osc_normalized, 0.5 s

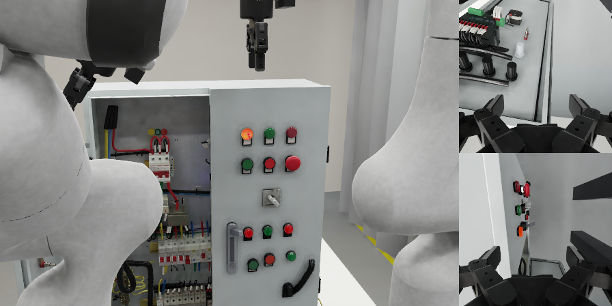R 515 -91 463, -1 -1 -100, -100 2 1, 85. L 292 302 400, 8 57 -82, -99 -3 -12, 85. Camera -502 107 547, 95 -13 -27, -13 -99 0

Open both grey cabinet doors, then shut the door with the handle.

[-0.021, -0.004, 0.056, 0.000, 0.000, 0.000, -1.00, 0.000, 0.000, 0.000, 0.000, 0.000, 0.000, -1.00]
